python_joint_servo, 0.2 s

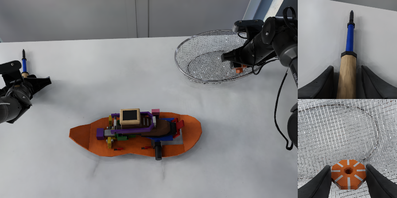R joints -1 148 -136 5 61 -8, 596 -312 65, 38 3 -93, 7 -100 0, 46. L joints 0 140 -84 -39 -22 23, 592 380 10, 79 30 -54, 34 -94 -1, 38. Camera 83 -6 643, 56 -2 -83, -3 -100 0
right.servo_j([-0.022, 2.587, -2.375, 0.080, 1.071, -0.136])
right.gripper.move(0.046)
left.servo_j([-0.007, 2.451, -1.471, -0.686, -0.377, 0.409])
left.gripper.move(0.038)

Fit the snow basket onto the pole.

right.servo_j([-0.016, 2.525, -2.400, 0.081, 1.075, -0.126])
right.gripper.move(0.000)
left.servo_j([-0.008, 2.442, -1.472, -0.686, -0.397, 0.404])
